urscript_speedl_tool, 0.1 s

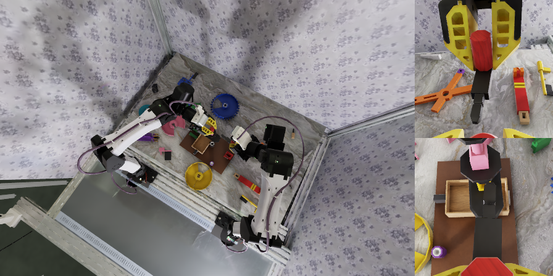R 111 648 127, -56 74 38, 60 4 80, 17. L 22 630 181, 83 24 -50, -52 4 -85, 19. Camera 942, 0 97 23, 100 0 0

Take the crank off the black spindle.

speedl(in_tool([-0.003, -0.004, -0.028, 0.08, 0.19, -0.11]), a=5) # right
rq_move(255) # right
speedl(in_tool([0.005, 0.017, -0.002, -0.09, 0.05, 0.01]), a=5) # left
rq_move(255) # left
